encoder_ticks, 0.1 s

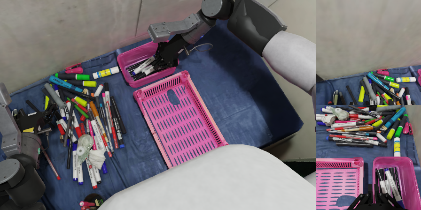R joints 43 41 -50 -65 12 6 71, 478 -150 125, 3 67 -74, 100 -4 1, 3. L joints 8 17 3 -125 -25 61 7, 460 205 213, 78 -15 -61, -16 -99 3, 70. Camera 102 29 906, 31 -15 -94, -44 -90 0
2541,2512,1484,1308,2189,2112,2857,3,2142,2238,2087,627,1769,2740,2132,70

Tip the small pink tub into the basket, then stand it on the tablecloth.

2542,2480,1473,1375,2177,2069,2852,19,2142,2238,2087,627,1769,2740,2132,70
